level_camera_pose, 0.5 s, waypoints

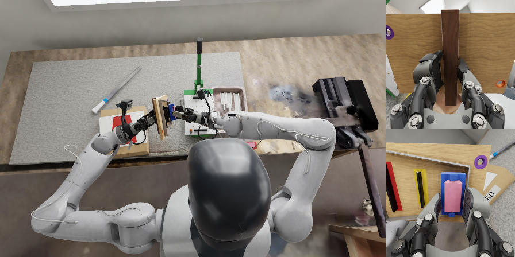R -82 806 363, -98 -8 19, 5 82 58, 34. L -145 766 329, 88 -28 37, -4 -84 -55, 22. Camera 1015, -1 94 34, 100 1 0
R479701341402492519505582558034 L464692332588472537496416445022

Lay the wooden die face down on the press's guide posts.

R476702340402492519505582558030 L464692332588472537496416445008
